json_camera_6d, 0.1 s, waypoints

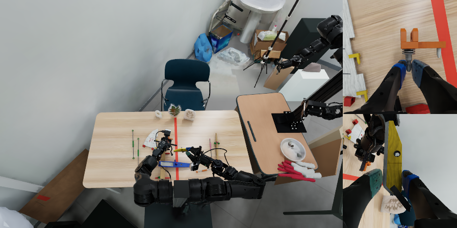R 93 221 1084, -80 -35 48, 3 -83 -56, 23. L -34 207 1352, 8 0 100, 98 19 -8, 7. Camera 1329, 1 -50 -87
{"right": {"position": [0.093, 0.221, 1.084], "rotation": [-0.597, 0.431, -0.676, 0.029, -0.831, -0.555], "gripper": 0.023}, "left": {"position": [-0.034, 0.207, 1.352], "rotation": [0.192, -0.981, -0.014, 0.978, 0.193, -0.084], "gripper": 0.007}}

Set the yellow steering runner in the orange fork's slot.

{"right": {"position": [0.093, 0.221, 1.084], "rotation": [-0.604, 0.420, -0.677, 0.035, -0.835, -0.550], "gripper": 0.001}, "left": {"position": [-0.044, 0.164, 1.334], "rotation": [0.235, -0.962, -0.141, 0.971, 0.240, -0.020], "gripper": 0.000}}
